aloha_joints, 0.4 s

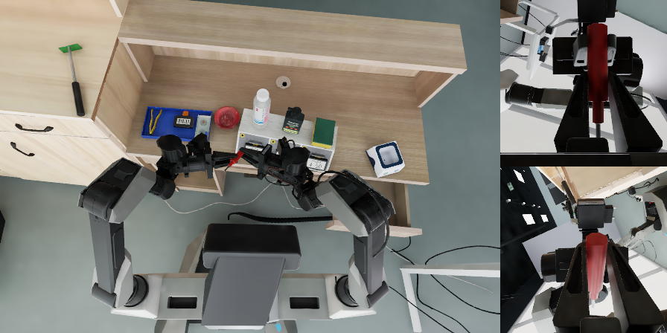R joints 36 119 -44 -67 24 100, 364 0 254, 49 85 -18, -38 2 -92, 15. L joints -25 122 -45 -68 -56 -97, 342 27 265, 14 -99 -9, 38 -3 92, 15. Camera 54 -10 1018, 33 -1 -94, 0 -100 1
[-0.431, 2.125, -0.791, -1.179, -0.977, -1.693, 0.15, 0.631, 2.073, -0.766, -1.171, 0.417, 1.737, 0.15]

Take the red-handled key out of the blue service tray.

[-0.429, 2.127, -0.793, -1.182, -0.977, -1.700, 0.32, 0.632, 2.074, -0.767, -1.170, 0.417, 1.734, 0.00]
